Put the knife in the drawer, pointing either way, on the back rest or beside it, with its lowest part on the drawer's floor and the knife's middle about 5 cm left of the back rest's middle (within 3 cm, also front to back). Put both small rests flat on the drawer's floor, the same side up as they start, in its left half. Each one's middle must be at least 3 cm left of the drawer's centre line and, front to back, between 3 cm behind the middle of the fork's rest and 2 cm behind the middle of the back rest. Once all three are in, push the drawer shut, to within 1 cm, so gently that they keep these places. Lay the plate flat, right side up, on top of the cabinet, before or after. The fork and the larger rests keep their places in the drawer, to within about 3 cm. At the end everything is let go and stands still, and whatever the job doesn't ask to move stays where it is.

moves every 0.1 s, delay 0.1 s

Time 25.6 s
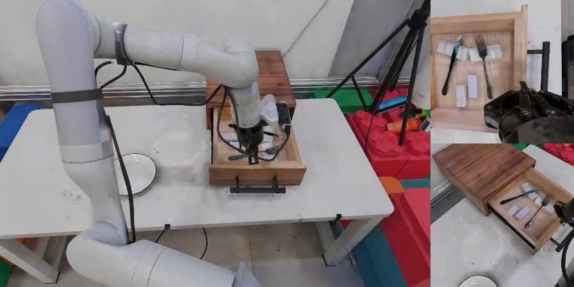C548 R535673383517598512502512401000e444556365

R507522440507500512500
R504538460506500511500
R503548480505501509500e558505483
R500542496502501505500e538511500
R500533500
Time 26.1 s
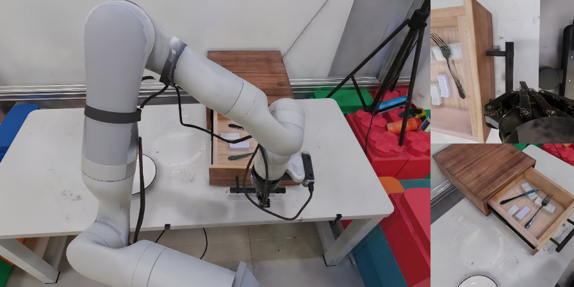C548 R538688362501598521501521402000e470550347

R499516503
R499506500
hold
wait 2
R500500505
R500500511
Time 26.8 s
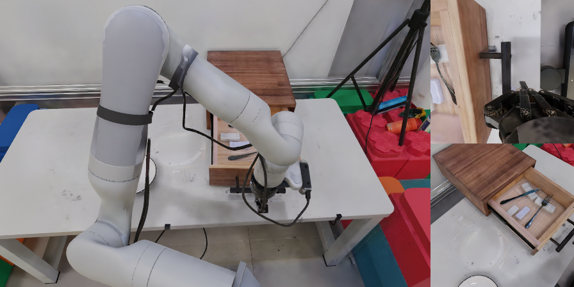C548 R537694363500598521500521402000e475552349

R501500515
R501500515
R501500524
R501500533
R501500538
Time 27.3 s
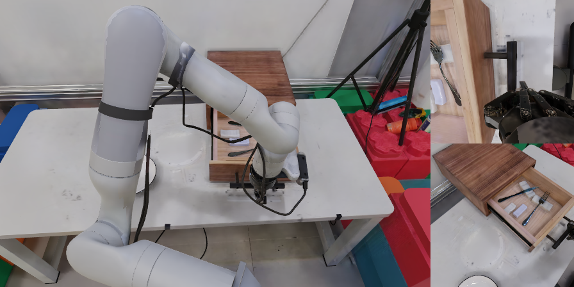C548 R537695372500598520499520402000e473554354

R501499538
R501500537
R501500538
R501500538
R501500538
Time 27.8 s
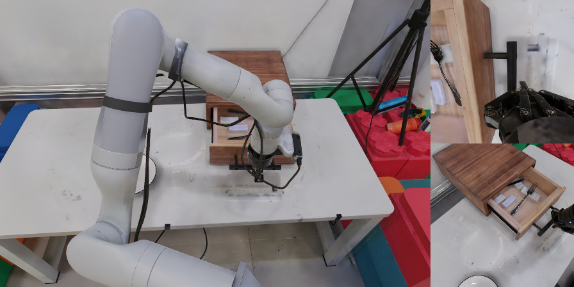C548 R537695391500598521499521402000e470560365

R501500538
R501500538
R501500538
R501500538
R500500538
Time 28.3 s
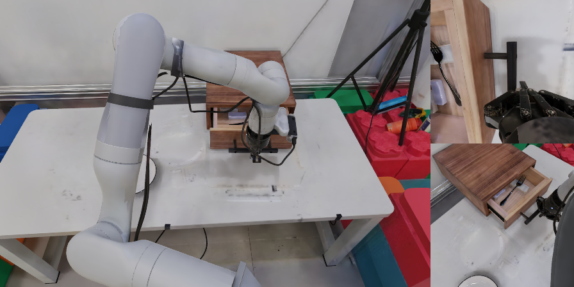C548 R538695409500598520499520402000e468566374

R500501539
R500501539
R500501538
R500501531
R500501526
